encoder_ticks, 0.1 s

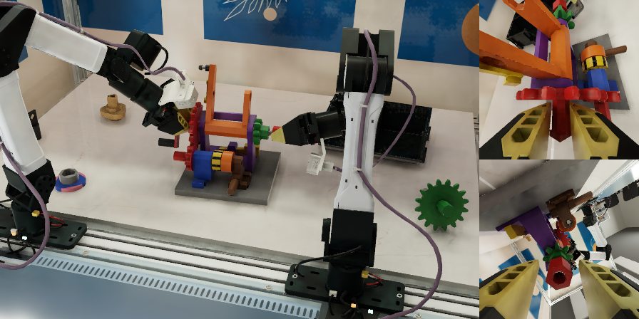R joints 5 126 85 -80 -73 85, 317 -109 113, -25 94 -24, -89 -12 44, 55. L joints -24 83 48 -14 28 61, 300 86 121, 34 -65 -68, -92 -7 -39, 22. Camera -816 -344 756, 82 23 -52, 27 -96 0
2107,3485,3018,1137,1213,3012,55,1773,2992,2589,1886,2363,2744,22

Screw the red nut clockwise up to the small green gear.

2106,3382,2930,1331,1219,3034,56,1773,2992,2589,1886,2363,2744,0
